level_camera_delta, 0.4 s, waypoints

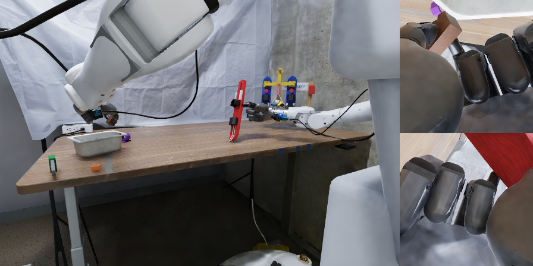R 184 77 975, -88 9 -46, 43 -25 -87, 50, tips -75 -136 221, -74 -198 222, -31 -144 124, -10 -148 122, 4 -150 111. L -319 106 768, 22 74 64, -91 -7 40, 13, tips -47 149 222, -46 172 223, -23 143 133, -3 147 129, 11 154 117. Camera 228, 0 20 98, 100 0 0

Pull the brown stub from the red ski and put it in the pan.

R500500500500500500454t500500500i500500500 L453510478498492507487i500500500m500500500
